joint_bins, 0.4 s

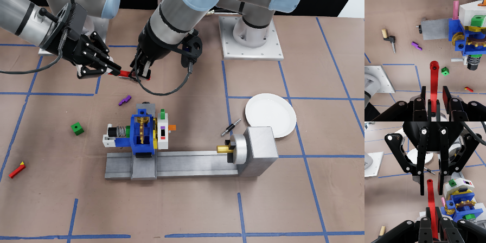R joints 80 -100 118 -98 -44 262, 424 -120 271, 0 73 -68, 99 -9 -9, 12. L joints -111 -98 -96 -71 61 -108, 428 -70 276, -11 -47 -88, 99 -9 -8, 28. Camera 869 17 792, -49 6 -87, 2 100 5

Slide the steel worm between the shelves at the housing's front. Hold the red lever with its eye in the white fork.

128 128 128 128 128 128 0 131 131 134 117 128 132 81
